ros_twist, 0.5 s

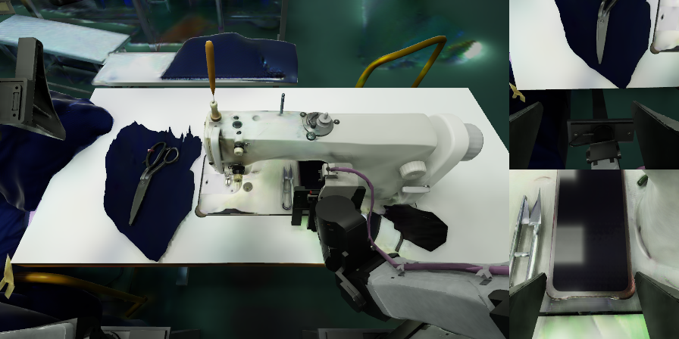R 294 -161 19, 90 -1 -43, -1 -100 2, 87. L 272 295 298, 43 -2 -90, 0 -100 2, 87. Camera 52 -19 558, 52 1 -86, 1 -100 -1

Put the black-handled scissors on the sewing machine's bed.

right_twist: {linear: {x: 0.007, y: 0.000, z: 0.021}, angular: {x: 0.05, y: -0.07, z: 0.01}}
right_gripper: {position: 0.087}
left_twist: {linear: {x: 0.000, y: 0.000, z: 0.000}, angular: {x: 0.00, y: 0.00, z: 0.00}}
left_gripper: {position: 0.087}
